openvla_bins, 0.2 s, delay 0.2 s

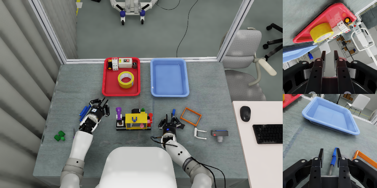R 174 136 1347, 10 -63 77, 94 -19 -28, 30. L -215 39 1293, 29 -59 76, -77 -62 -19, 19. Camera 1292, 0 -49 -87

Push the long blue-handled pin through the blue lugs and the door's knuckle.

137 127 135 104 116 165 86 112 159 143 86 142 107 51
